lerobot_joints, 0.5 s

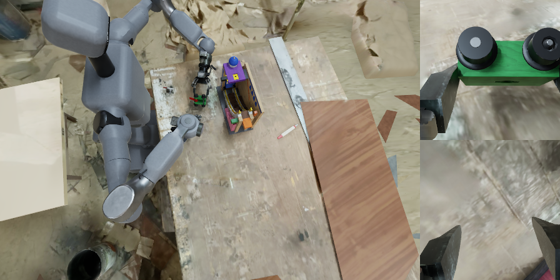R joints -109 -21 80 126 9 18 -60, 345 -151 112, 10 35 -93, 33 87 36, 60. L joints -17 -32 73 -96 -61 -18 57, 371 38 77, -20 -92 -33, -97 23 -5, 70. Camera 379 -507 1088, 3 26 -96, 100 -8 1
{"right_j1.pos": -109.3, "right_j2.pos": -20.7, "right_j3.pos": 80.0, "right_j4.pos": 126.1, "right_j5.pos": 9.0, "right_j6.pos": 17.6, "right_j7.pos": -59.6, "right_grip.pos": 68, "left_j1.pos": -16.9, "left_j2.pos": -31.7, "left_j3.pos": 72.8, "left_j4.pos": -95.7, "left_j5.pos": -61.0, "left_j6.pos": -18.1, "left_j7.pos": 56.9, "left_grip.pos": 79}

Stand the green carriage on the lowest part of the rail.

{"right_j1.pos": -106.2, "right_j2.pos": -17.7, "right_j3.pos": 78.7, "right_j4.pos": 125.7, "right_j5.pos": 9.6, "right_j6.pos": 17.8, "right_j7.pos": -68.2, "right_grip.pos": 68, "left_j1.pos": -22.7, "left_j2.pos": -33.2, "left_j3.pos": 72.3, "left_j4.pos": -98.2, "left_j5.pos": -52.6, "left_j6.pos": -12.6, "left_j7.pos": 55.9, "left_grip.pos": 33}
